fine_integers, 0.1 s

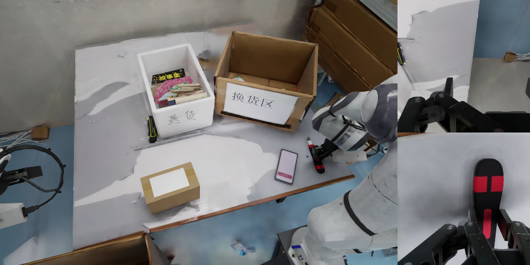R 324 -602 24, 1 13 -99, 18 97 13, 31. L 347 452 406, 49 1 -87, -2 100 0, 88. Camera -38 62 1032, 53 -15 -84, -27 -96 0
32382,-60192,2393,-2843,-31196,-2083,3086,34690,45183,40637,-263,26307,44,8819

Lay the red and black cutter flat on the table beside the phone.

32557,-59966,2705,-2965,-31287,-2141,6000,34691,45183,40640,-262,26306,44,8820
